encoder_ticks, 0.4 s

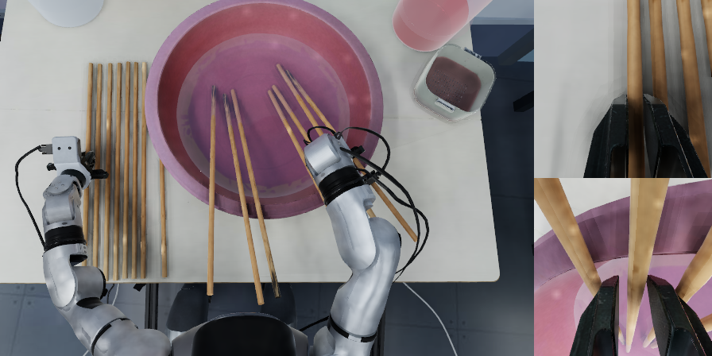R joints -128 -36 132 36 -70 -73 -10, 351 -192 132, 20 -33 -92, -48 79 -39, 19. L joints -48 54 -23 50 -49 34 -15, 391 351 11, 71 5 -71, 6 -100 0, 10. Camera 155 4 859, 21 -7 -97, -1 -100 7
597,1643,3553,2456,1256,1214,1938,19,1502,2661,1787,2615,1496,2439,1877,10

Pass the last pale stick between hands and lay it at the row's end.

605,1644,3554,2454,1261,1218,1951,0,1501,2658,1782,2618,1503,2429,1874,25
